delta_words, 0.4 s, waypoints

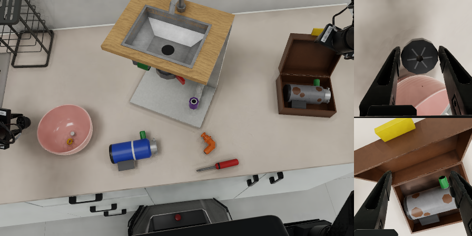R 414 591 485, 9 85 52, 89 17 -42, 61. L -445 696 303, 10 82 56, 15 -57 81, 38. Camera 763, 0 91 42, 100 0 0

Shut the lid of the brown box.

R left 6 up 33 away 34 tipaway 5 ccw 20 tipright 12 close 1 L right 0 close 11
